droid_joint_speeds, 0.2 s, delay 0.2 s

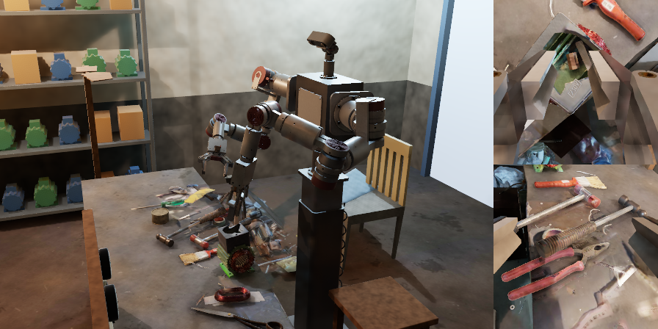R joints 116 -95 -66 -92 49 90 -74, 422 -75 166, 33 83 -45, 94 -29 17, 79. L joints 2 40 -21 -86 -87 92 -7, 492 385 205, 17 -16 -97, -71 -71 -1, 25. Camera 943 1736 899, -32 -88 -34, -94 35 0

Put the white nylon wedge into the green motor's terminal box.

[0.00, 0.00, 0.00, 0.00, 0.00, 0.00, 0.00, 0.03, -0.14, 0.03, -0.02, 0.08, -0.07, 0.13, 0.01, 0.15]
